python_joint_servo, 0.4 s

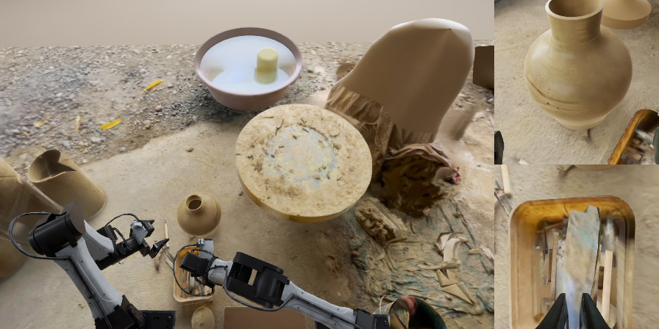R joints 70 164 100 -1 10 63, 212 180 -224, 30 32 -90, 13 -95 -30, 11. L joints 34 143 38 34 59 68, 310 343 -127, 62 -62 -49, -71 -71 0, 98. Camera 28 -9 892, 50 1 -87, 2 -100 0
right.servo_j([1.219, 2.864, 1.741, -0.021, 0.171, 1.095])
right.gripper.move(0.011)
left.servo_j([0.588, 2.494, 0.658, 0.601, 1.032, 1.179])
left.gripper.move(0.098)

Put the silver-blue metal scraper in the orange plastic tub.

right.servo_j([1.231, 2.906, 1.769, 0.001, 0.183, 1.083])
right.gripper.move(0.000)
